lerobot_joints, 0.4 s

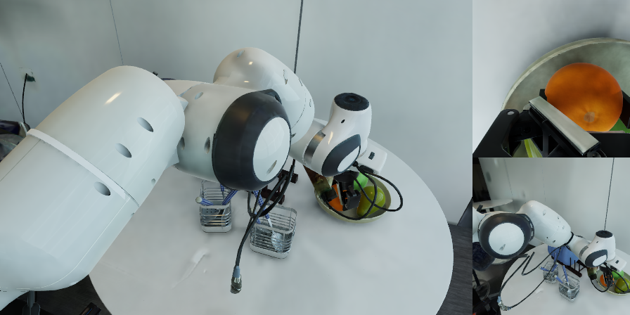R joints -10 67 -8 -68 14 148 30, 776 -222 40, 24 -5 -97, 78 60 16, 71. Camera 10 -251 710, 73 33 -60, 41 -91 0
{"j1.pos": -10.1, "j2.pos": 66.6, "j3.pos": -8.5, "j4.pos": -67.6, "j5.pos": 13.8, "j6.pos": 148.1, "j7.pos": 30.2, "grip.pos": 81}

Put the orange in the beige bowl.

{"j1.pos": -9.4, "j2.pos": 67.3, "j3.pos": -9.2, "j4.pos": -66.7, "j5.pos": 13.1, "j6.pos": 147.7, "j7.pos": 30.6, "grip.pos": 35}
